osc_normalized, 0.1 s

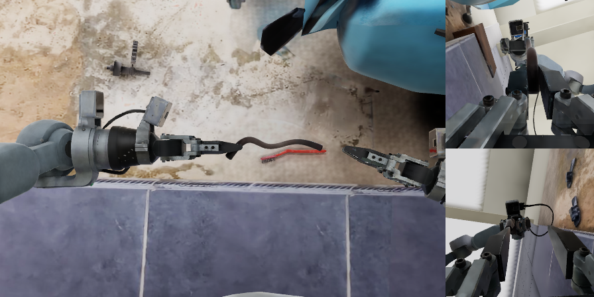R 343 -124 461, 26 96 -3, 21 -9 -97, 39. L 328 53 469, 9 -99 8, -26 5 97, 11. Camera 106 49 1338, 24 3 -97, 11 -99 0

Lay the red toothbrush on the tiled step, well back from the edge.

[0.053, 0.014, -0.121, -0.091, 0.154, -0.138, 0.20, 0.057, 0.118, -0.093, 0.079, 0.084, 0.111, 1.00]
